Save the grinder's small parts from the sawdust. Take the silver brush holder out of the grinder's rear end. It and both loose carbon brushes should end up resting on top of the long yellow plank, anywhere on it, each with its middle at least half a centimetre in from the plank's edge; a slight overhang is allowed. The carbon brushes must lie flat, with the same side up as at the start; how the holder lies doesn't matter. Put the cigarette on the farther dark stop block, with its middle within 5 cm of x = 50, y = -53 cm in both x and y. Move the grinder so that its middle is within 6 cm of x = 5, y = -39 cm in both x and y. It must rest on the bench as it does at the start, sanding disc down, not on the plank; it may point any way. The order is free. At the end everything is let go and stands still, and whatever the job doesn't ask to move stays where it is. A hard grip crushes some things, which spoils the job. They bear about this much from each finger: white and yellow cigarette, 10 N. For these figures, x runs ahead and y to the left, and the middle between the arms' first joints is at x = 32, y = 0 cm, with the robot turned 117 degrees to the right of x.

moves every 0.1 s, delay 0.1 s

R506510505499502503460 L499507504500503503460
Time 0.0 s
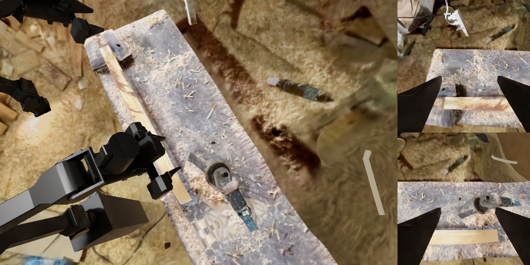C571 R482649282566566537548501412086 L419648392566565538551499414086

R512520510498503506460 L499513507500507507460
R522535518497506510460 L498524513501512512460
R528545522496508513471 L497531516501516515472
R532553525495510516493 L496536519500518517493
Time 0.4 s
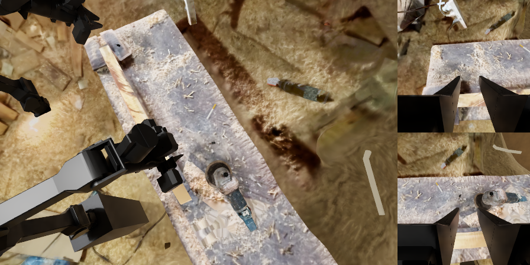C571 R488659287560574531543502410026 L418655396562572531540504409026

R533553526495510516500 L496537520500519518500
R533553527495510515500 L496537521500520518500
R533553527495510515500 L495538521499520518500
R532552526495509515500 L495537520499520518500
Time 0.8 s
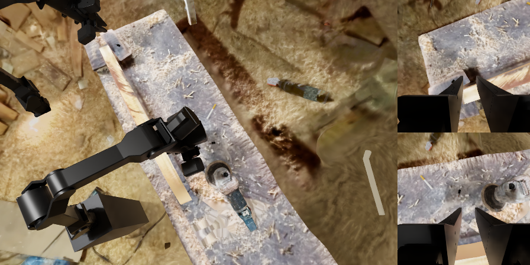C571 R503684299543589516528503404020 L416672405547588512509509401020

R531550526495509515500 L496537520499520518500
R525540520496508512500 L496537520498520518500
R518529516497506509500 L495536521497520518500
R509514508499503504500 L495535521497520518500
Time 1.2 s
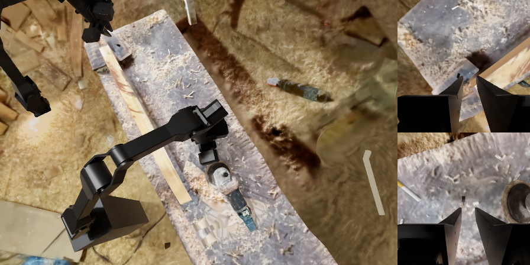C571 R512701306529595506518501402020 L414685412528596500483505402020

R504503503 L495534520497520517500
L496527515498515513500
L496520512499511510500
L498510506499506505500
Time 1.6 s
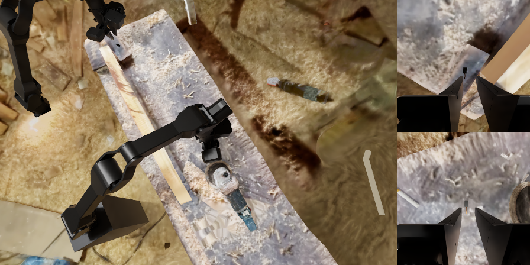C571 R514703308527596505516501401020 L412698419506599491459494409020

L499503502
hold
hold
R502509500500502500500 L501508501504501506500
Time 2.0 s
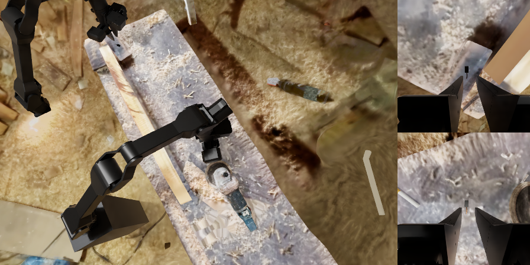C571 R514703308527596505516501401020 L412699419504599491456493410020

R504517502500503500500 L502516501507502512500
R504522501500504501500 L501523501506501510500
R504522501499504501500 L500525501502500504500
R503516501 L499521501
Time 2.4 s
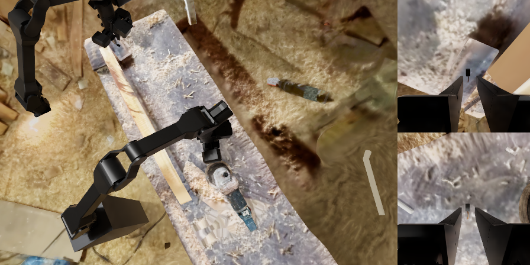C571 R515710308527596504512501401020 L412707420492600497455494411020

R502511501 L500515500
R501505500500501499479 L500507500500501501480
R500503500500501500479 L500502500501501500480
R500502500500500500491 L499501499500500500492
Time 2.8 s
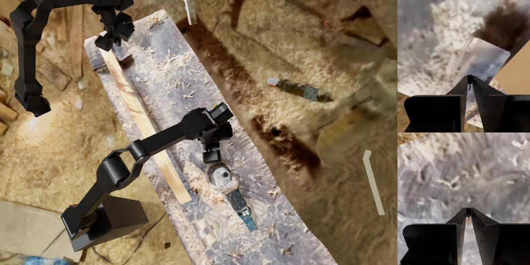C571 R515713308527596503510501401006 L412710420492600498455494411006

R500501499500500500495 L500500500500500500495
R499501500500500500495 L500500500500500500495
R500500500500500500495 L500501500500500500495
hold
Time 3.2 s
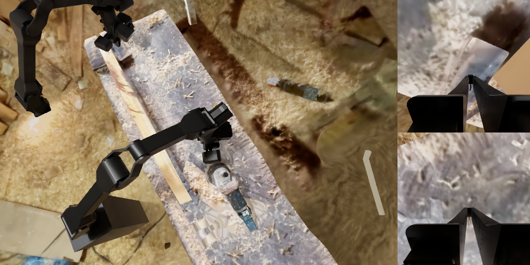C571 R515713308528596503510501401005 L412710420492600497455494411005

hold
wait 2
R497489499 L505488498500501500495
R494477499 L510476495500502500495
R482465491 L515460482500505500495
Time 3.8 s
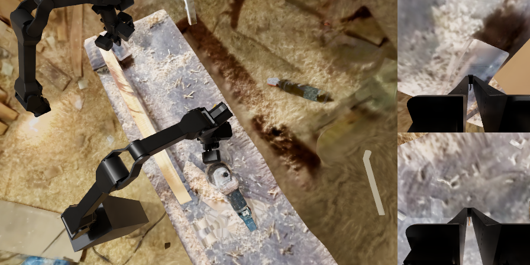C571 R515711308527596503510500401005 L413708419492600498455494411005

R470458485500499500495 L516451470500507500495
R458466475 L510459452500502500495
R450473470 L503472439500495500495
R446482467 L498488435500492500495
